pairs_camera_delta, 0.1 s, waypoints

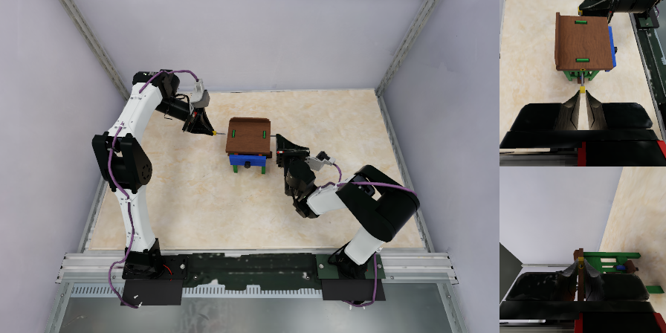R 102 -93 831, 4 -87 49, 4 49 87, 10. L -128 -120 837, 88 32 35, -9 84 -54, 10. Camera 862, -3 -48 -88

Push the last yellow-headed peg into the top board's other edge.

R: position x=-1 y=+0 z=+0 rotation rx=-0.5 ry=+0.3 rz=-0.1 grip=-10 | L: position x=+3 y=+0 z=+1 rotation rx=+0.4 ry=+0.1 rz=-0.1 grip=-10
